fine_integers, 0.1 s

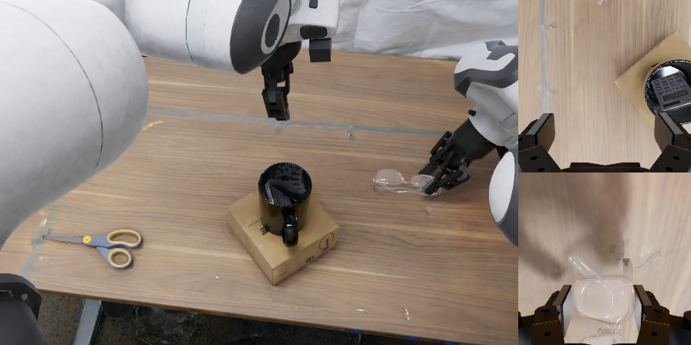R 618 -266 40, -21 46 -86, -97 1 24, 44. L 545 43 340, 19 -15 -97, -98 -2 -19, 76. Camera 23 24 878, 56 6 -82, 11 -99 0
61794,-26610,4028,-19661,21041,7384,4399,54483,4300,33983,-21860,21855,-3845,7604

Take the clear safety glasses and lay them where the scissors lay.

62742,-26825,3628,-19629,20757,7061,381,54468,4301,34015,-21848,21873,-3838,7606
